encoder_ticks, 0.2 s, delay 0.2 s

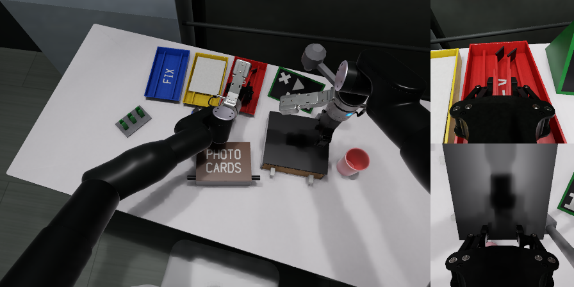R joints 106 23 -128 -62 40 20 64, 528 -208 122, 0 0 -100, 100 5 0, 39. L joints -55 6 75 -44 -70 9 32, 696 31 25, 87 -11 -48, -12 -99 0, 25. Camera 151 -11 855, 36 9 -93, 24 -97 0
3250,2307,586,1343,2498,2279,2773,39,1422,2118,2907,1547,1253,2152,2407,25

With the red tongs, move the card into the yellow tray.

3250,2307,586,1343,2498,2279,2773,40,1426,2113,2909,1561,1255,2143,2401,34
